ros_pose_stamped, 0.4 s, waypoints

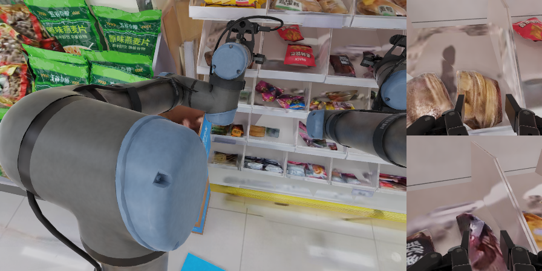R 738 -458 69, 85 -31 -42, -34 -94 0, 35. L 738 -23 73, 80 -13 -59, -16 -99 0, 48. Camera 79 -2 609, 52 12 -84, 12 -99 -6
right_pose: {position: {x: 0.7379, y: -0.4578, z: 0.0692}, orientation: {x: 0.831, y: -0.146, z: 0.528, w: 0.096}}
right_gripper: {position: 0.0353}
left_pose: {position: {x: 0.7376, y: -0.0231, z: 0.0730}, orientation: {x: 0.889, y: -0.069, z: 0.451, w: 0.037}}
left_gripper: {position: 0.0479}

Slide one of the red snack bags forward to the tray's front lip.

right_pose: {position: {x: 0.7398, y: -0.4324, z: 0.0692}, orientation: {x: 0.831, y: -0.147, z: 0.528, w: 0.096}}
right_gripper: {position: 0.0350}
left_pose: {position: {x: 0.7294, y: -0.0060, z: 0.0810}, orientation: {x: 0.885, y: -0.071, z: 0.458, w: 0.039}}
left_gripper: {position: 0.0872}
